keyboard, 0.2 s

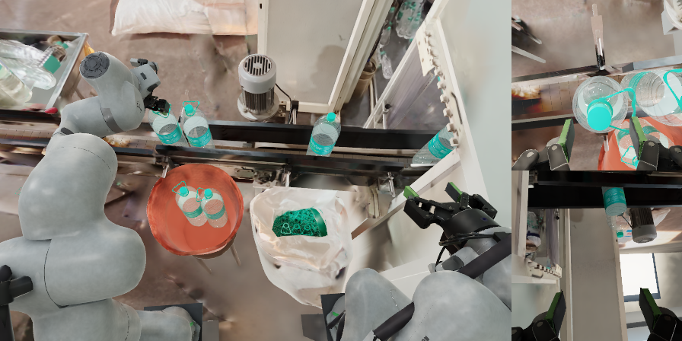R 368 579 245, -9 54 83, -100 -2 -9, 87. L -340 789 622, 4 93 38, 99 2 -16, 68. Camera 1115, 0 89 45, 100 0 0

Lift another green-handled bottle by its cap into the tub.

L> x39
